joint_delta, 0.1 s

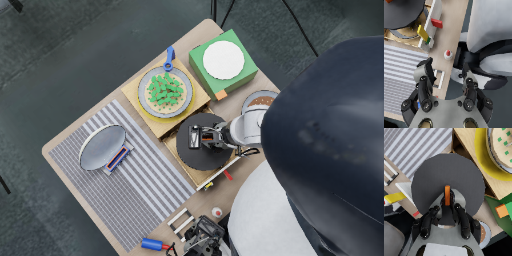R joints -80 -60 38 -117 -72 7 63, 275 -8 119, 34 41 -85, 76 -65 -1, 10. L joints 148 -48 -88 -127 104 -35 2, 66 155 132, 18 -69 -70, -97 -26 0, 65. Camera 176 135 1134, 15 -13 -98, -65 -76 0

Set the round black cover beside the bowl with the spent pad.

R486576529459546447473490 L500500500500500500500501
